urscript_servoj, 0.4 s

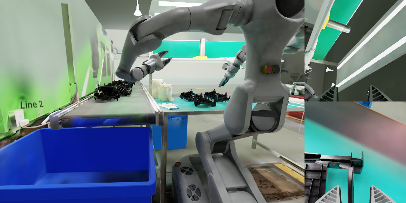R joints -16 -51 -65 -80 66 -59 -2, 759 -289 120, 62 9 -78, 39 -90 20, 39. L joints 135 73 -28 -83 -146 71 -56, 409 326 356, 60 -70 39, -2 48 88, 41. Camera -617 553 242, 98 -11 -19, -12 -99 0
servoj([-0.2745, -0.8871, -1.1313, -1.3965, 1.1477, -1.0221, -0.0416]) # right
rq_move(172) # right
servoj([2.3649, 1.2749, -0.4912, -1.4497, -2.5424, 1.2372, -0.9797]) # left
rq_move(168) # left

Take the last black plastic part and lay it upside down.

servoj([-0.2742, -0.8875, -1.1241, -1.3990, 1.1573, -1.0274, -0.0481]) # right
rq_move(171) # right
rq_move(167) # left
